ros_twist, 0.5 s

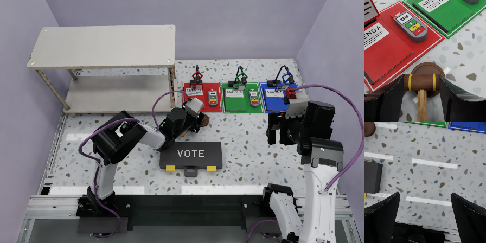R 198 -311 240, 73 10 -68, 13 -99 0, 75. L 370 -56 51, 72 -64 -29, -66 -75 0, 52. Camera -176 -5 964, 49 2 -87, 0 -100 -2

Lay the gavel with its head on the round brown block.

right_twist: {linear: {x: 0.000, y: 0.000, z: 0.000}, angular: {x: 0.00, y: 0.00, z: 0.00}}
right_gripper: {position: 0.076}
left_twist: {linear: {x: 0.000, y: -0.001, z: 0.000}, angular: {x: 0.01, y: 0.00, z: 0.01}}
left_gripper: {position: 0.010}
